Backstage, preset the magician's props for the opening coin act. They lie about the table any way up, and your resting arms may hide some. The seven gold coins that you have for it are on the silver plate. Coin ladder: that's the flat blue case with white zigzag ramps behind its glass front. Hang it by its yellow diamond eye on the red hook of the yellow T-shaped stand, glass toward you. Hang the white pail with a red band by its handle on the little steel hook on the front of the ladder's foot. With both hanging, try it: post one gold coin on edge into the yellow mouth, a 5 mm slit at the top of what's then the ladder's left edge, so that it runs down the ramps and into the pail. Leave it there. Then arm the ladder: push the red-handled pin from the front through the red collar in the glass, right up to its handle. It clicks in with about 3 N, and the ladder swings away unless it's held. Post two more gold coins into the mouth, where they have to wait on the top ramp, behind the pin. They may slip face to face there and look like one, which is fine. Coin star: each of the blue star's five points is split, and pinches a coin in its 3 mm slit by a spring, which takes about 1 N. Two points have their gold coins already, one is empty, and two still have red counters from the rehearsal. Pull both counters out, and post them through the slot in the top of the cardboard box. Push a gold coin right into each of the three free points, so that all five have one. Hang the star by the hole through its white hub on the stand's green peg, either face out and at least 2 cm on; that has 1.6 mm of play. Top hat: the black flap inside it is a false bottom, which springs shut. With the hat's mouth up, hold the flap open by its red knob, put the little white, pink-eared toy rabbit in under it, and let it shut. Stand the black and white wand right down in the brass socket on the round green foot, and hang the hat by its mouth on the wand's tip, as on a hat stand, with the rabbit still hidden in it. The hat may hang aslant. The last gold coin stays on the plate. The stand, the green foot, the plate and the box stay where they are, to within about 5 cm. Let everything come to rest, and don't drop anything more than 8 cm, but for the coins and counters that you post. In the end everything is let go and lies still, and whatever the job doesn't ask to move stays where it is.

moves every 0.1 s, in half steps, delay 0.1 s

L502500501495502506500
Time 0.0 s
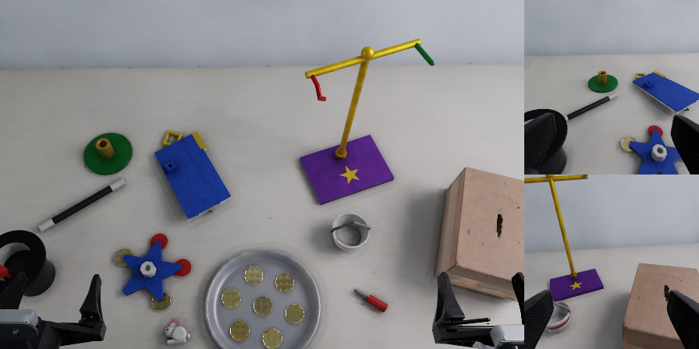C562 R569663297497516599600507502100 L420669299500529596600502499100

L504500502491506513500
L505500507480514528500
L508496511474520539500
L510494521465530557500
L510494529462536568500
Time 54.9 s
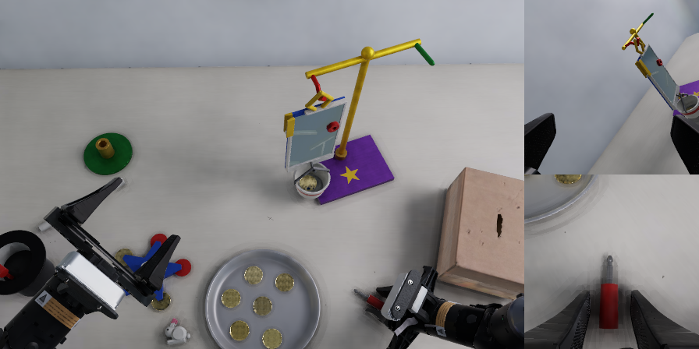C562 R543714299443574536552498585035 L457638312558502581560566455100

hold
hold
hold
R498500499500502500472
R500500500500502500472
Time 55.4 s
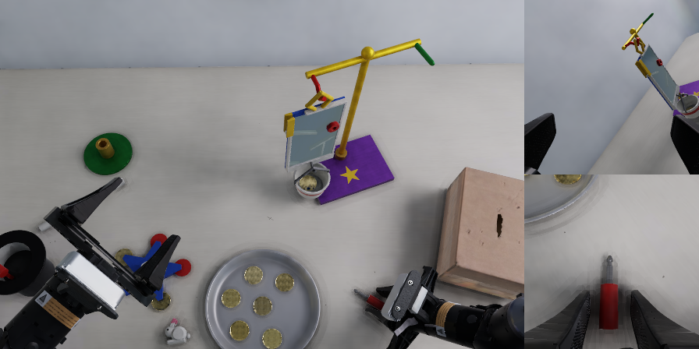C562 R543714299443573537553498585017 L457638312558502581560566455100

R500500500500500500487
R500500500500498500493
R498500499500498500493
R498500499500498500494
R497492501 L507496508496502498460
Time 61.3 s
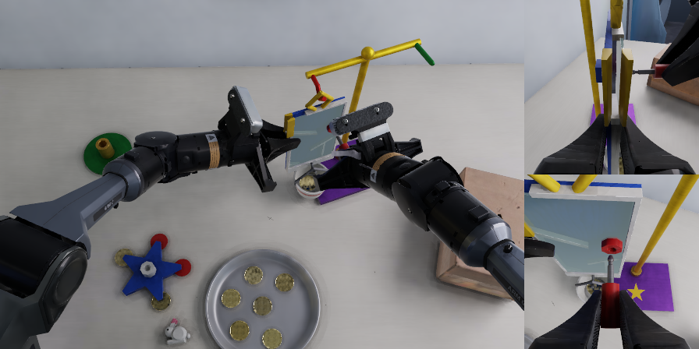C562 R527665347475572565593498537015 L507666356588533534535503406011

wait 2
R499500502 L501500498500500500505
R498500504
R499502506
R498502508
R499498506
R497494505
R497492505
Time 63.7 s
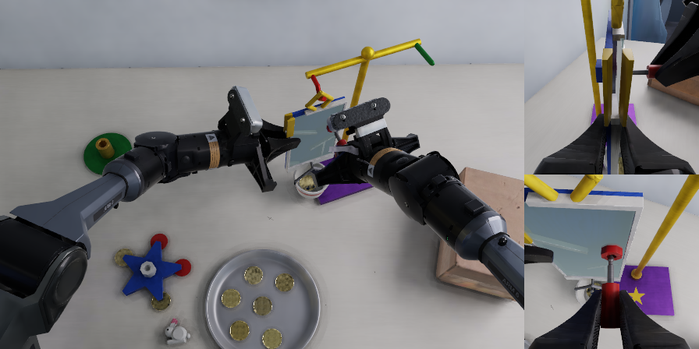C562 R526665349475572565593498538014 L507666356588533534535503406011

R500500504
hold
hold
hold
hold
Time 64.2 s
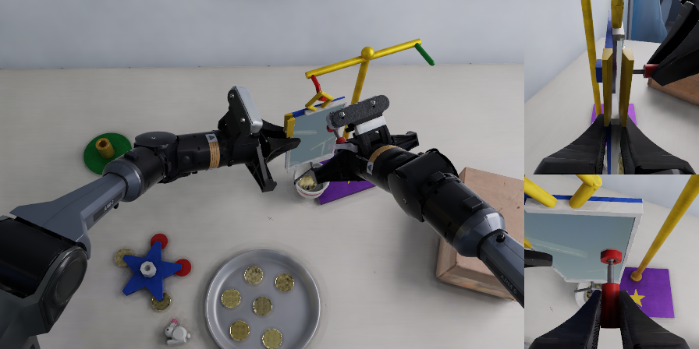C562 R526665350475572565593498538014 L507666356588533534535503406011

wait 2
R500502500
L498500499
R498502504
R497500505
R496500507
R497498510 L500500500
R496498513 L499500497
R493498514 L500500496
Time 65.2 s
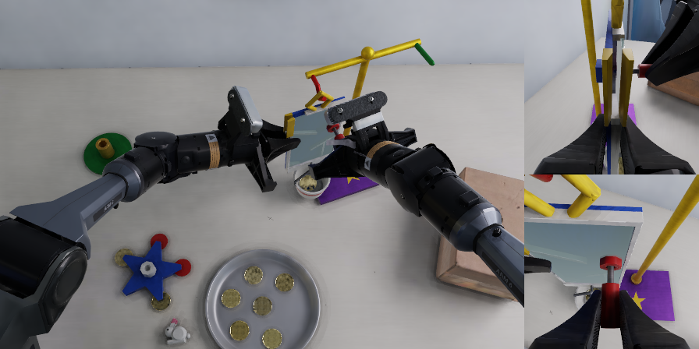C562 R525664352475572565593498538014 L507666356588533534535503406011

R493498514 L502500492
R495498515 L503500490
R495498515 L504500488
R493496519 L506500487
R493496519 L507502486
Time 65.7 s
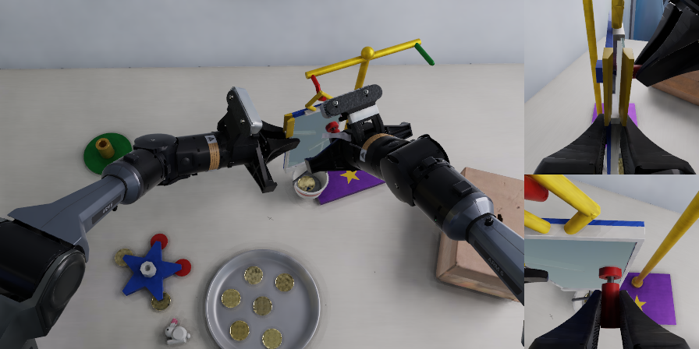C562 R524665354475573564593498538014 L507665356587533536537503407011

R494496517 L508502484
R496496512 L510502485
R498496513 L510502485
R498496513 L511502483500506500500
R498496513 L511502483498506499500
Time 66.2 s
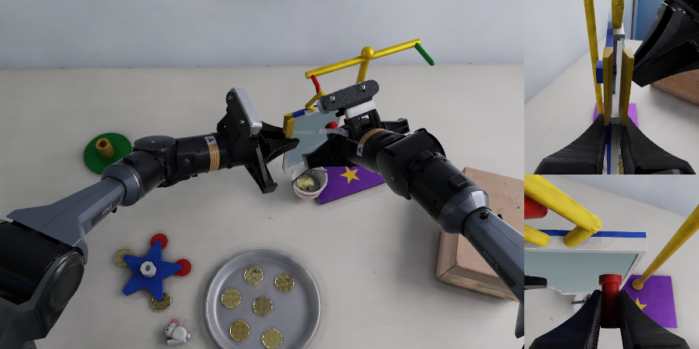C562 R524664355476574563593498538014 L507665356587533537538504407011

R498496513 L511502483498506499500
R498496513 L510502485498506499500
R498496513 L510502485498506499500
R498496513 L510502485498506499500
R498496513 L510502485500506500500
R498496513 L510502485500506500500
R500498509 L509502487500506500500
R500496504505504503490 L507502490498506499500
R501498503505506503490 L507502495498506499500
R503498499505508503490 L504500500500506500500
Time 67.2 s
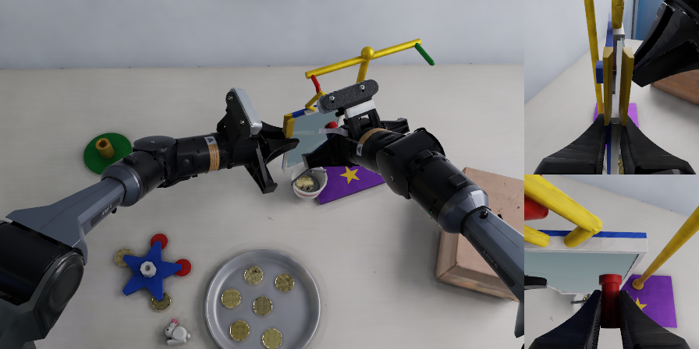C562 R523665355476574563593498537014 L507665356587533537538503408011

R503498499504506502517 L504500502501506498500
R502498501504504500517 L502500505501506498500
R504498502504502500511 L504500506503506499520
R500498500 L501500507504504502520
L499500511504502502511
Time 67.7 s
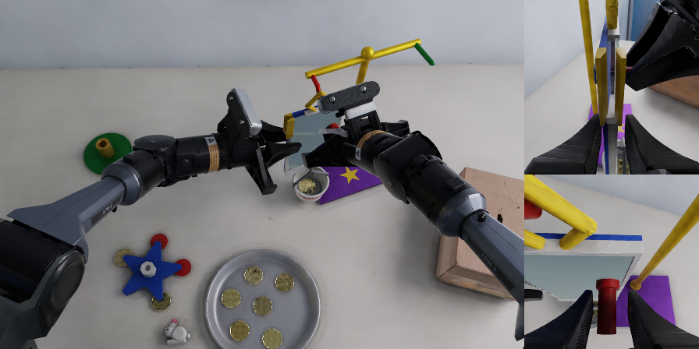C562 R524664355478573565594498535030 L508665354589532533534502406030

L497500516
L497500516
L496500518
R500496500 L497502514
R500496500 L497502510
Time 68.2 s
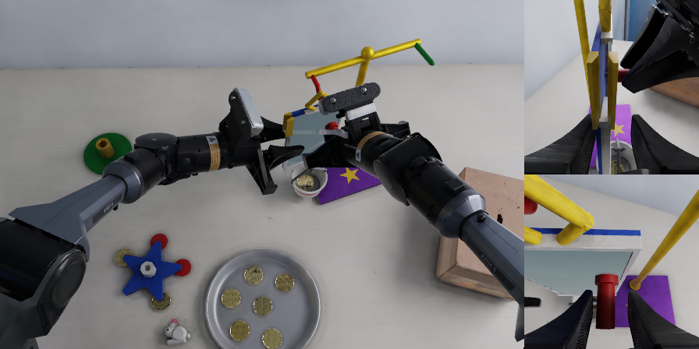C562 R524665355478572566594498534030 L508665355589532533533503406030

L496502507
L496502504
L496502504
L496502503
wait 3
R501496494 L494498499
R503490490 L487496496
R506478478 L473490491502498501500
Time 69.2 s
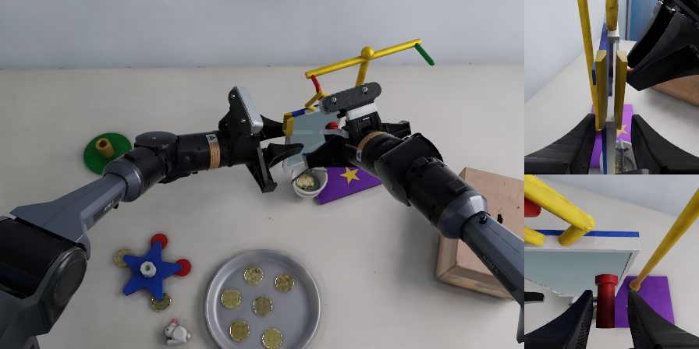C562 R525663355478571566594498534030 L507665356588533534535503406030

R507470468 L463484484505496503500
R499474448494498499500 L454478480515490510500
R488482434489494499500 L449474477525484517500
R468512424482488496516 L434482490530470526518
R452538421475482492516 L420492500531458533518
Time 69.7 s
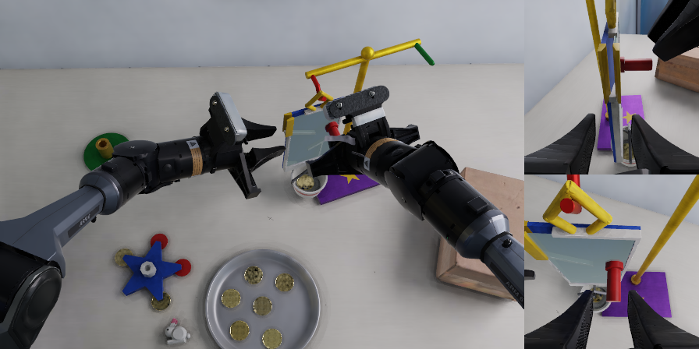C562 R523657346476572565593498537038 L497662353582536545542517411039

R433576418466476483508 L395510513520448537509
R423600417462470477500 L380524517508442538500
R419620411459464471500 L361536519491438531500
R423624408457462470500 L351542518481436524500
R430618398458460468500 L346550500472436520500
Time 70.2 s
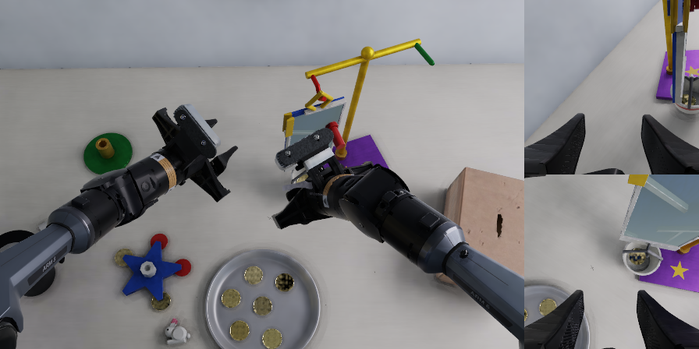C562 R508676329476589540582497556046 L472667358546550573566536434048

R435614392460460469500 L342556485467434517500
R443610385460458467500 L349562459461438516500
R450608384461456465500 L356566440456440512500
R463594395467460468500 L372570412449446508500
R474582404472464471500 L385572394445448507500
